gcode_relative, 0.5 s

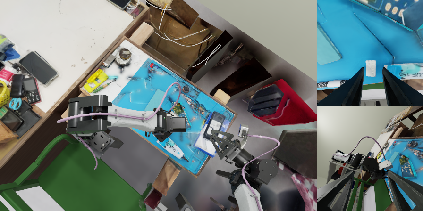R 295 -98 219, 1 100 0, 47 0 -88, 72. L 205 77 25, 2 -1 -100, -18 -98 1, 39. Camera 112 7 963, 19 15 -97, 64 -77 0

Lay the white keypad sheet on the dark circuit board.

T1 G91 G1 X0.0 Y0.0 Z-0.3 A0.0 B0.0 C0.0 S72.7
T2 G91 G1 X-0.4 Y0.5 Z-0.5 A0.0 B0.0 C-0.1 S38.2
